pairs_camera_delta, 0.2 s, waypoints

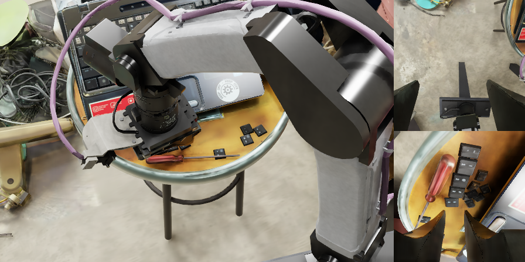R -25 8 789, -1 48 88, -49 -77 41, 23. L -361 -84 503, -13 4 99, 97 -22 13, 87. Camera 713, 0 -50 -87

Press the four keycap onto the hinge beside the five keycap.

R: position x=-2 y=-4 z=-2 rotation rx=+0.5 ry=-0.7 rz=+0.4 grip=-1 | L: position x=+0 y=+0 z=+0 rotation rx=+0.1 ry=+0.0 rz=+0.0
